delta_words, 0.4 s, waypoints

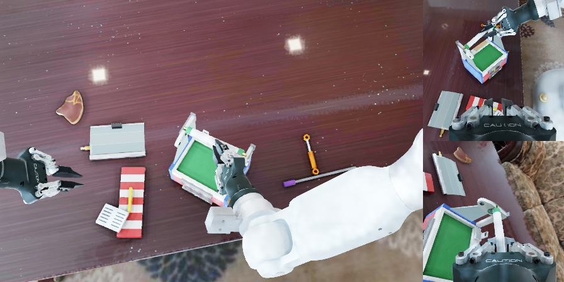R 11 966 362, -30 48 82, 28 -78 56, 15. L -246 848 248, 55 82 15, 26 0 -96, 16. Camera 1148, 0 93 36, 100 0 0

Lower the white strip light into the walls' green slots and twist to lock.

R left 2 up 2 away 3 tipaway 1 close 15 L right 0 tipaway 0 close 1
